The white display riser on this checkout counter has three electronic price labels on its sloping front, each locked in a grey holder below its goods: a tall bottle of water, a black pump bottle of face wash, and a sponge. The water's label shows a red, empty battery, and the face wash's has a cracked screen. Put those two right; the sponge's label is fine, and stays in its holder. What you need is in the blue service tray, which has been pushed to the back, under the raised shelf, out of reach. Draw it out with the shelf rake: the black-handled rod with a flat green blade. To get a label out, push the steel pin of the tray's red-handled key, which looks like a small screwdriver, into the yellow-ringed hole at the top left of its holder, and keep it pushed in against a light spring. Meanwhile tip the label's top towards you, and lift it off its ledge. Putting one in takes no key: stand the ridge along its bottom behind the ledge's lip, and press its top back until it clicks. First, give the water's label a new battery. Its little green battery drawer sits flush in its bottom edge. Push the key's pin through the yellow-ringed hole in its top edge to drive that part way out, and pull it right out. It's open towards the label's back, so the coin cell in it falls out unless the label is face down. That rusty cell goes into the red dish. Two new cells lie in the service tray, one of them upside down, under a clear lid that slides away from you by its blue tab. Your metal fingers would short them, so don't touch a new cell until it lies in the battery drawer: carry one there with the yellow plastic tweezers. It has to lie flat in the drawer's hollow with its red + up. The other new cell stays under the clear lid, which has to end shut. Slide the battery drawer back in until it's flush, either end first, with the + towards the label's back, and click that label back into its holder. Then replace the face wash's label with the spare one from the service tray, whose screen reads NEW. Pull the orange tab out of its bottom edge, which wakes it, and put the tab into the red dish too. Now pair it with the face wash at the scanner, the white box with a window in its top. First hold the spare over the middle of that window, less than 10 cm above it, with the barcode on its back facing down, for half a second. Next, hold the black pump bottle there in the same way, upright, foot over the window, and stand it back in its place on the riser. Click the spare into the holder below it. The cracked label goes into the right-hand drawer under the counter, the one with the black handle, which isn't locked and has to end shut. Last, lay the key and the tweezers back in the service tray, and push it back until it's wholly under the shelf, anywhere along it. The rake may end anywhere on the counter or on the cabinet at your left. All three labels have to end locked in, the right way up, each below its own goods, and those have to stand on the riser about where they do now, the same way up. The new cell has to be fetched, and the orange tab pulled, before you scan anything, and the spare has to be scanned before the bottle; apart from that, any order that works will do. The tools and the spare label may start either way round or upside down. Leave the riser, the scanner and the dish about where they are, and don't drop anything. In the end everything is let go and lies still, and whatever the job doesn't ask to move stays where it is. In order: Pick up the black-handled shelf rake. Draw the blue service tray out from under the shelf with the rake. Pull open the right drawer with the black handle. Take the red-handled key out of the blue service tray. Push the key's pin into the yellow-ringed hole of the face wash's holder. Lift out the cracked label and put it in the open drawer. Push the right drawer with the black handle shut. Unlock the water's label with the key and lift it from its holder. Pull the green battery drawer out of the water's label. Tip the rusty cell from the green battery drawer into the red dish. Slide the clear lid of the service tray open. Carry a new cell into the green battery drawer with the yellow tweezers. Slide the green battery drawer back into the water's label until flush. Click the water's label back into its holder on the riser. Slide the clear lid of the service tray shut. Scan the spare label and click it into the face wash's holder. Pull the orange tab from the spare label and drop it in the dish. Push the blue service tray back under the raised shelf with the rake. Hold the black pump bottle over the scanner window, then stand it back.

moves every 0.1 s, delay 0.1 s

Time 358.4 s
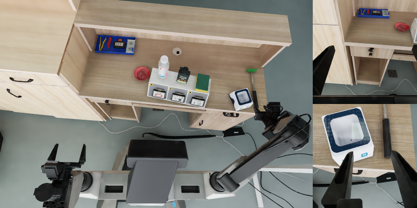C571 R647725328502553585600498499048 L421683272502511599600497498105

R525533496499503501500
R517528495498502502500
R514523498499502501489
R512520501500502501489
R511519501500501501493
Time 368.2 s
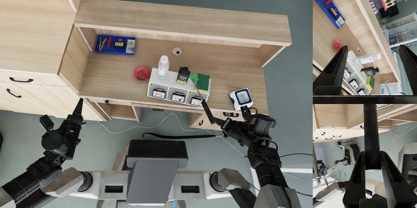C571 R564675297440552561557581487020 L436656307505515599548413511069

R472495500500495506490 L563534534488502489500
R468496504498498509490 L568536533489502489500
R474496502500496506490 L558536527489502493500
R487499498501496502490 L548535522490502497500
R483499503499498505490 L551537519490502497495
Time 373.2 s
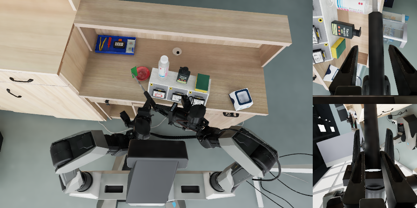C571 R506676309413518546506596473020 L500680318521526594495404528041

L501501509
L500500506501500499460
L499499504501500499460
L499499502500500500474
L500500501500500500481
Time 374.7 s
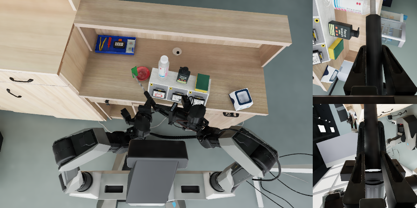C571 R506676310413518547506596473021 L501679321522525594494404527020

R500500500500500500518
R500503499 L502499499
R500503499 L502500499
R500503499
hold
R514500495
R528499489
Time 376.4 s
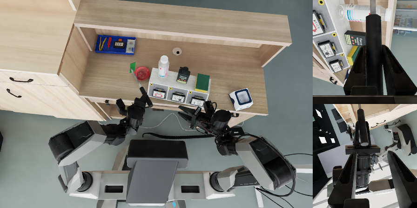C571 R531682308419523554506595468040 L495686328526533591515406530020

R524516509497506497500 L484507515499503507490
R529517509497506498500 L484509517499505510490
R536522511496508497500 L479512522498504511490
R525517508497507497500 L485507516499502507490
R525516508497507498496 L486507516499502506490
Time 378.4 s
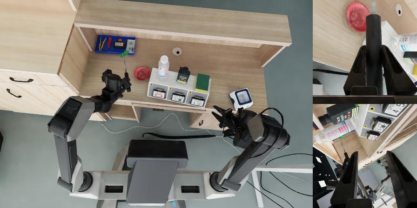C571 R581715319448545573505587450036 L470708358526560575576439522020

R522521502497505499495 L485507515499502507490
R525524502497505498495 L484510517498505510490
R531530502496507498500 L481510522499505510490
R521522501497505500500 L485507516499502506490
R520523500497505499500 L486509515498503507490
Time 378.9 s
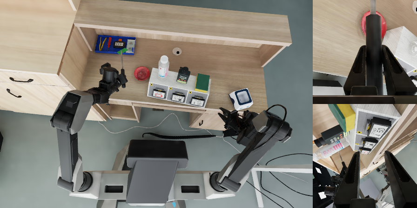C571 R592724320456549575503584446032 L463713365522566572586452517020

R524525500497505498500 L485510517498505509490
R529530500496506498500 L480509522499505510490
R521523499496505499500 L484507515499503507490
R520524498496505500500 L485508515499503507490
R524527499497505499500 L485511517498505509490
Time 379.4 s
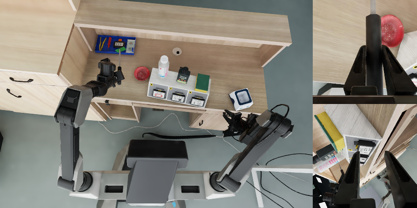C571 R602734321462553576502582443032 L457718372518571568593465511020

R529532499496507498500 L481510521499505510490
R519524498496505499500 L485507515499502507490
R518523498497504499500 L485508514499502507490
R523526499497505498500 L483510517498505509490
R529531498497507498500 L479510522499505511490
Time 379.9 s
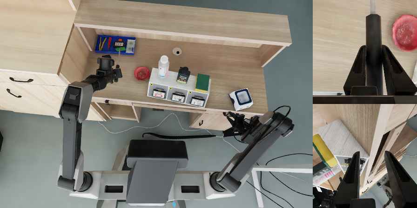C571 R611743321469557576500580440032 L453723378515575565597478504020

R519523497497505500500 L483506516500502507490
R519524497497504500500 L485508514499502507490
R523526499497505498500 L484510516498505509490
R527529499497506498500 L481508521499505510490
R518523497497504499500 L483508515499502507490
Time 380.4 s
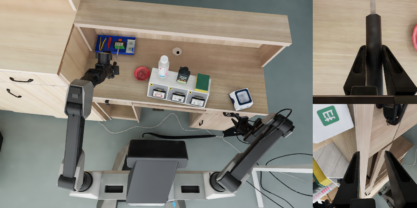C571 R623755321478561576497578437032 L446727387508578562600495494020

R515520497497503499495 L491503508
R514518498498503499495 L496500503
R514516499498503499500 L497496502
R511515498498503500500 L497496502
R509512498 L497496501
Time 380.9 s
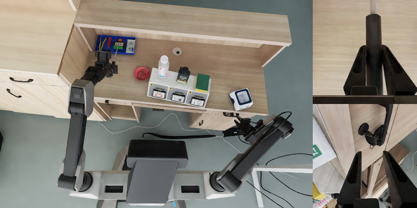C571 R631763321483563575495576435027 L443731389505579560600499492020

R507510498499502500500 L497497501
R506509498 L497497501
R506508499499502499500 L498498501
R506508499 L499498501
R506508499
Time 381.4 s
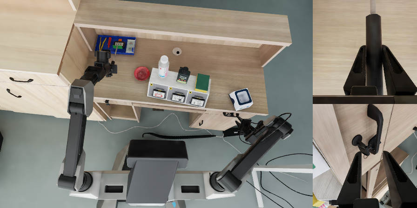C571 R633766320485564575494575434027 L442730389505579561600499493020

R504506499499501500500
R502503498
R500502499
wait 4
R499512508 L500511503501500500490
R499523517 L500521506502501500490
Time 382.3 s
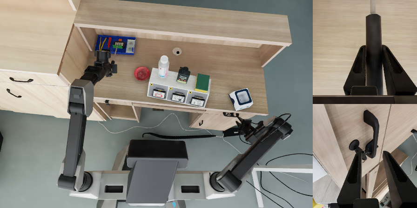C571 R635769321487565575493575434027 L442730390505579562600499493020

R496526518 L500526504
R494523515 L499529499
R495517511 L502520494499499500490
R496513510 L503513491
R497507506500500501473 L505505483500498499490
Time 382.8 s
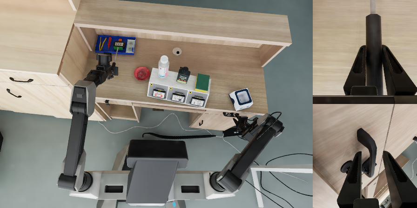C571 R635777327487565575493575434027 L442738391505577563600500492020

R498503503500500501473 L505500479
R499501500499500500486 L506498469498500499490
R499501500499500500492 L504499464
R499501500499500500492 L502498460497500500490
R499501500499500501492 L502500460496500500490
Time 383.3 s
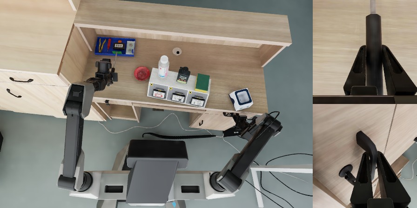C571 R635778329487565575494575434009 L442737380504577564600499495020

L503502471496500500490
L503502475496501500490
L503502476497501500490
L503503475497501500490
L504503480497500500490
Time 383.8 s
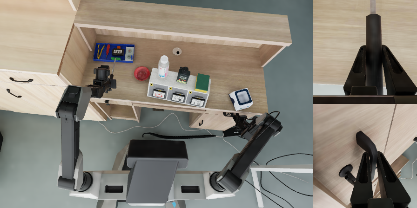C571 R635778329486565575494575434009 L441736369504578562600500495020

L504503483497500499490
L503504485497501499490
L502504486497501500490
L502504486
L503504486
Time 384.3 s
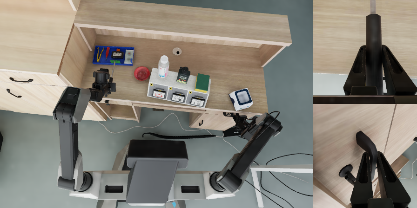C571 R635778329486565575494575434009 L441735364503579562600500495020

L503504486
L503504487497501500490
L503504490497501500490
L504504493
L504505494
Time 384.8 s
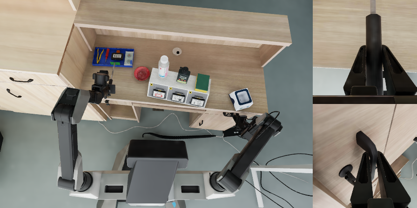C571 R635778329486565575494575434009 L441735361503579561600500495020

L504505494
L504505494
L504505494
L503504494
L501504495
L501503497
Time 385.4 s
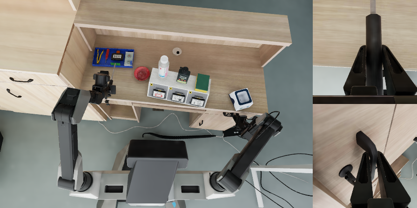C571 R635778329486565575494575434009 L441736360503580560600500495020

hold
hold
hold
R499500492 L499498485499501499490
R499499484 L497497470498502499490
R497500471496500501492 L496496463497502500490
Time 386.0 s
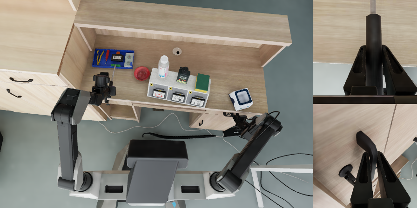C571 R635778328487565575494575434009 L441736356504581559600499494020

R497501460492500502492 L496496467
R497501464492501502492 L497496477
R497501463492502502492 L497495477499500501490
R497501461491501502492 L497494474
R497501464491501502493 L498495477
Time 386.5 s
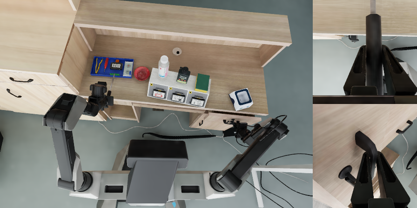C571 R633779314486572568494568427008 L440735342505583555600499492020

R497501464490502502493 L498496479499500500490
R497501461490501501493 L498495478
R497501464491501501493 L498495481
R497501462490502502493 L498496481499500500490
R497501461489501501493 L498496481
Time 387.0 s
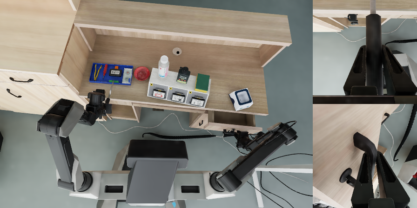C571 R632779300484579559493559420008 L439734331506584553600499492020

R497501464490501501493 L498496484
R498501467491502501493 L499497492
R498501471492501501493 L499498500
R498501472492501501493 L499498502
R498501476493501500493 L499498502
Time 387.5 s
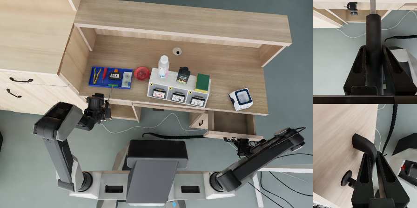C571 R630779285483586548492548412008 L438733325506585552600499491020

R499501480495501500493 L499498503
R499501487496501500494 L500498503
R499501488496501500493 L500498503
R499501488496501500494 L500498503
R499501486496501500494 L500498502
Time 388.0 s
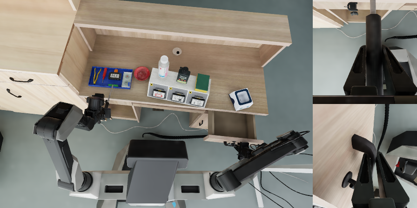C571 R630779280483588544492543410007 L438733325506585552600499491020

R499501486496501500494 L500499502
R499501487496501500494
R499501488496501500494
R499501491497501500521
R500501493497501500521
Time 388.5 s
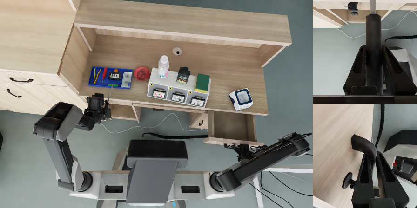C571 R629779277483589542491541409007 L438733325505585552600499492020

R500501496499500500516
hold
hold
hold
hold
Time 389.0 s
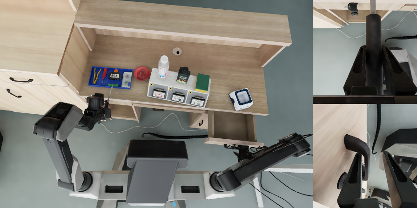C571 R629780275483590539491538408027 L438733325505585552600499492020

hold
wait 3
R502486495 L500494503
R504472489 L500489506
R508462487 L500484509
R509472493 L500488507
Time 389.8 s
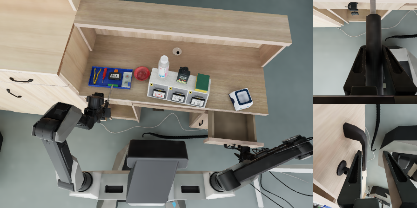C571 R628774272481590539491538408027 L438732325505586551600499492020

R497466501503499500500 L500477507
R482456506505496503500 L500466505
R472448512506495504500 L500449516505497500490
R471449517507495502500 L500442524509494500490
R466451519507494502500 L498440525509494500490
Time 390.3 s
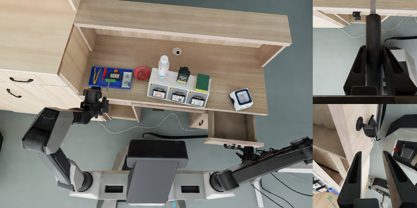C571 R623759272476587543491542410027 L438720328503586551600500494020

R464452519507493503500 L494440524509494500490
R464452519508492503500 L488441524509493499490
R464452519508492502500 L484443524509492499490
R464452519508493502500 L475448526510491499490
R463451519508492502500 L470452528510492499490
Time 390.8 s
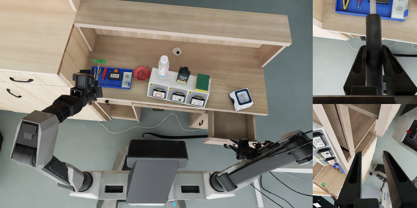C571 R604735281463578550495552415027 L434692340497578563600499506020

R468458517508492501500 L468465526508493500490
R472464515508493500500 L469475524506494500490
R475467514507494500500 L470482521505494500490
R483478509505495500500 L479491513503496500490
R482479510506495500500 L478493514503497501490
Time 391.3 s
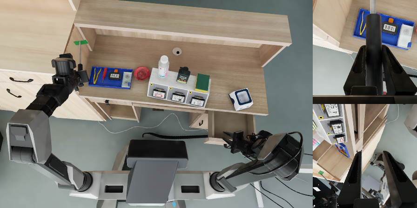C571 R591720287455572553498559419027 L422678351490570570599497517020

R477477511505496502500 L473494517504497501490
R471473513507494502500 L465493522505495501490
R480480510507494500500 L476496514503497501490
R478482509507494501500 L475498513503497501490
R473480511506495503500 L470500514503497501490
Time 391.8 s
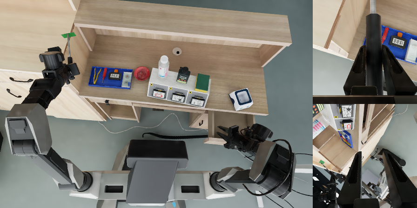C571 R581710292450566556501565424027 L410676358485566573597497522020

R467477512507493503500 L461499518504496502490
R477485506505494501500 L474500511502497502490
R476487506505494501505 L475503510502498502490
R472485510505495503505 L471503511503498502490
R465481512507492504500 L461503513504496502490
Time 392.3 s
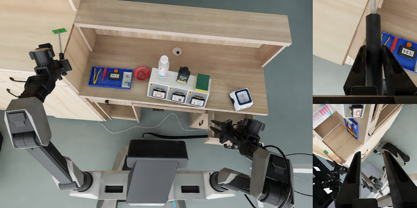C571 R570702298443559558501570429030 L398677365481562576597498526020

R475488507505494502500 L473504508502497501490
R474490507505494502500 L474506507502498502490
R469490511505494504500 L470507508502499502490
R463489512506493505500 L461508509503497502490
R474496506503495503500 L472507505502498502490
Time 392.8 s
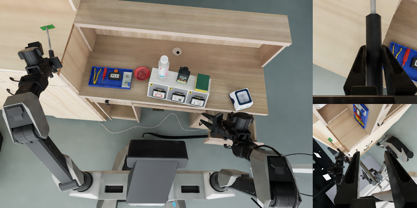C571 R557695305436549559502578437032 L384680370477558578596499529020

R474497506503494503500 L484510504
R470495510504494504500 L489511506
R463494513505493504500 L488514507
R473498508503495503500 L489511504
R472500508503495503500 L494508501
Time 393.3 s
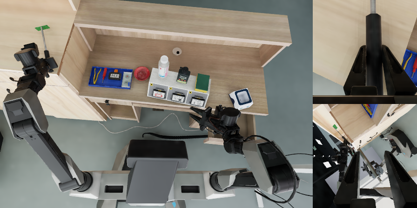C571 R544692310428540557502583444032 L377685373476558578595499530020

R469499511504495504500 L497505500
R462499513505493504500 L498507499
R474502508502495502500 L498507498
R473502508502495503500 L498504498499500500525
R469500512504495504500 L498504498498500500525
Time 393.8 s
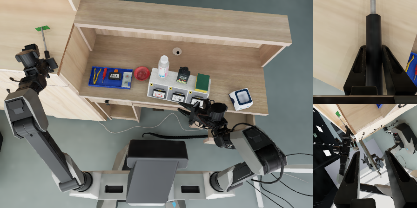C571 R532690315422532554502587451032 L376686374475556579595499530020

R465499514505494504500 L498503498498500500521
R474503508502496503500 L498503499
R478502507502496502500 L498503499
R480502507502497502500 L498501499
R481500507503497502500
